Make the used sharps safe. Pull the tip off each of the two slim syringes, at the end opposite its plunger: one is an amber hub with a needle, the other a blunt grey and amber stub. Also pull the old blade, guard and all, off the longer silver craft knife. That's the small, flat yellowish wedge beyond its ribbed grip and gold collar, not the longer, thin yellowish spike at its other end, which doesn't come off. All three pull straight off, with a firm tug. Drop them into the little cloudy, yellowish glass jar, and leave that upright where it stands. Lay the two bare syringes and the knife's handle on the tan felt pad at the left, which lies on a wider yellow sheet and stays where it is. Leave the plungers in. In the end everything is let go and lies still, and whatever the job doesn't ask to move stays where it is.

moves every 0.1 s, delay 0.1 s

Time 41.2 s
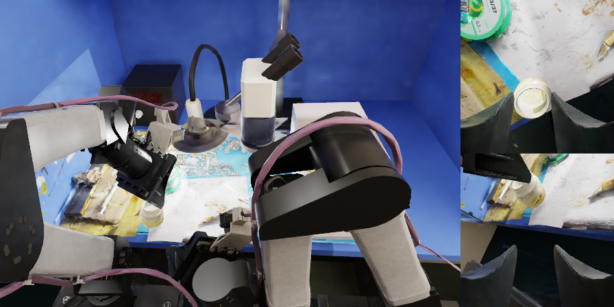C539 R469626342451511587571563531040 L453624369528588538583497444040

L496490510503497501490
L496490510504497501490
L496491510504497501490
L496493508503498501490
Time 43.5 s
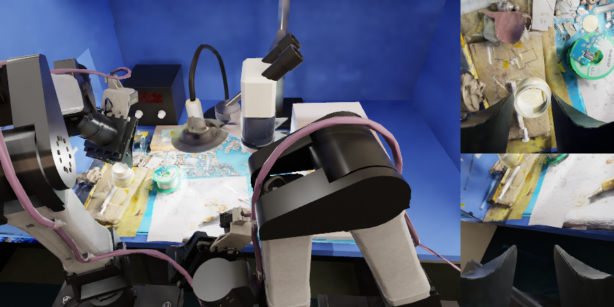C539 R469626342451511587571563531040 L431616393514581557596502473040

L483502528502495496490
L486509523501497497490
L489516520501498497490
L497520511500500497490
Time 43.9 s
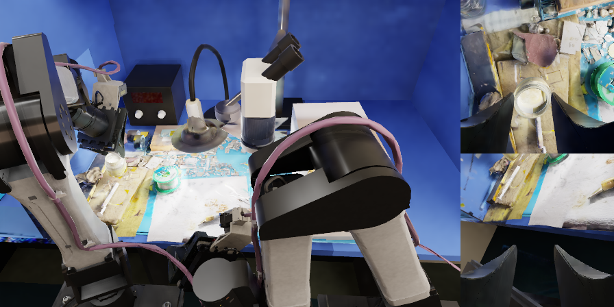C539 R469626342451511587571563531040 L423617402511579561598503479040

L501520504499501497490
L505516500499501497490
L506517496498501496490
L507517493497501496490
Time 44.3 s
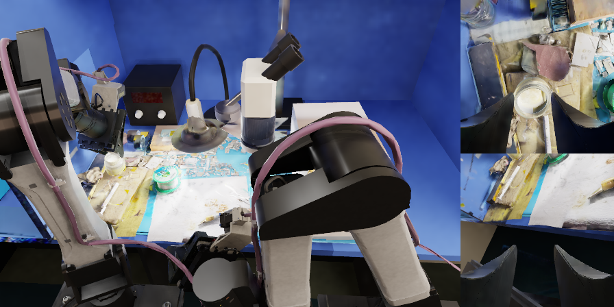C539 R469626342451511587571563531040 L421620406510577563598504480040

L508517491496501496490
L508516491496501496490
L508516491496501496490
L508516491496501496490
L508516491496501496490
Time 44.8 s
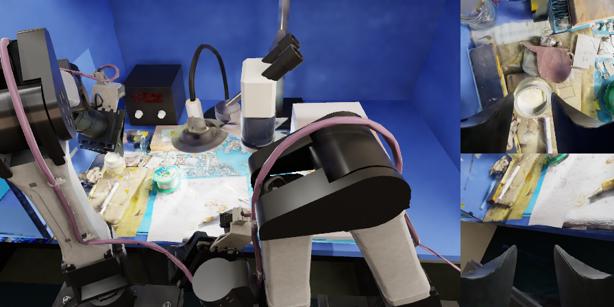C539 R469626342451511587571563531040 L421620406510577563598504480040

L507512492497501497490
L505506496
L503502499
L502502499
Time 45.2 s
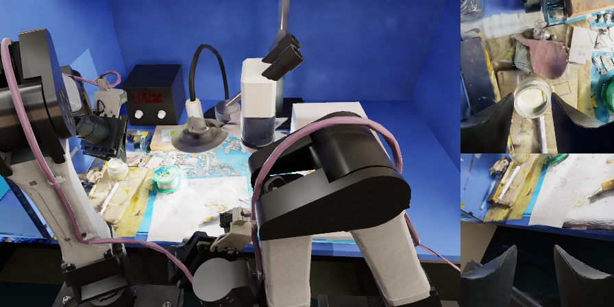C539 R469626342451511587571563531040 L423623404512578561598501480040

L502502498
L502502498
L501502498
L501501498
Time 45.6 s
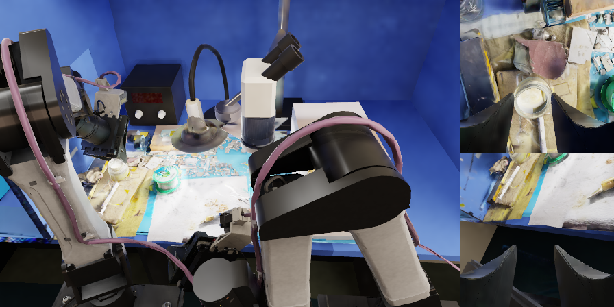C539 R469626342451511587571563531040 L423623404512578561598501479040

L501501499
L501501499
L501501499
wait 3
L500501497
L500502495
L500502495
L500502496
L499502497
L499502497
